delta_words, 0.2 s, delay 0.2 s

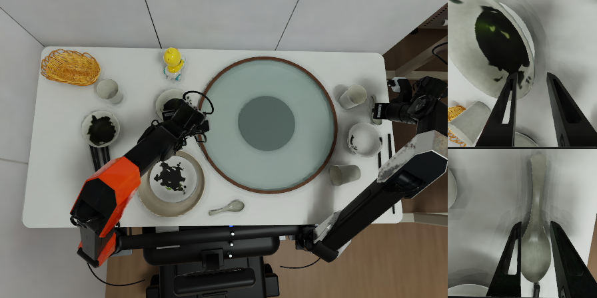R 564 829 281, 0 93 37, 100 0 0, 23. L -115 801 220, -9 87 48, 16 49 -86, 27. Camera 853, 5 98 17, 100 -5 0

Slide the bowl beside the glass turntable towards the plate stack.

R up 13 near 4 tipaway 1 close 1 L left 2 down 11 away 6 tipaway 0 close 3
